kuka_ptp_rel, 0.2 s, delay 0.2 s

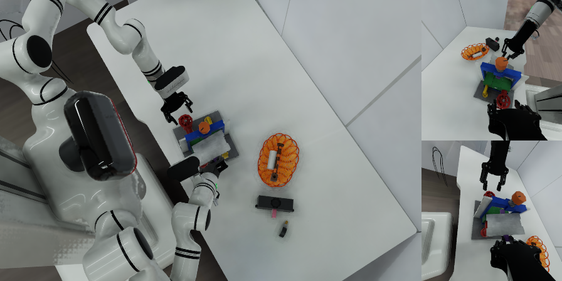R joints 3 100 -131 -118 -157 -58 -217, 287 -77 104, 43 43 -80, 90 -11 42, 16. L joints -35 -69 149 105 105 35 -153, 268 107 113, 12 -49 -86, -98 -20 -2, 54. Camera 144 -314 1347, 13 24 -96, 87 -49 -1

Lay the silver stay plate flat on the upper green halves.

R: PTP_REL {A1 0.96, A2 2.47, A3 -0.60, A4 0.81, A5 -1.97, A6 -1.51, A7 0.90}
R: GRIP(0.0)
L: GRIP(54.6)
